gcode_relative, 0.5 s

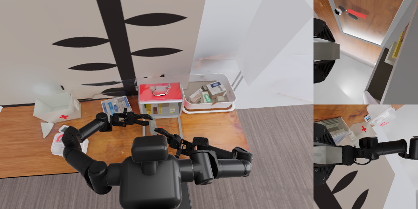R 305 -31 221, 48 87 9, 40 -31 86, 34. L 411 1 184, -4 -94 -32, 40 -31 86, 36. Camera -146 -41 1357, 51 -1 -86, -6 -100 -2

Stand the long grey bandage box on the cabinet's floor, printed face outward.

T1 G91 G1 X12.5 Y-6.2 Z-3.0 A2.2 B4.0 C-4.5 S28.6
T2 G91 G1 X-1.2 Y36.7 Z11.4 A1.8 B-2.9 C-0.4 S52.1
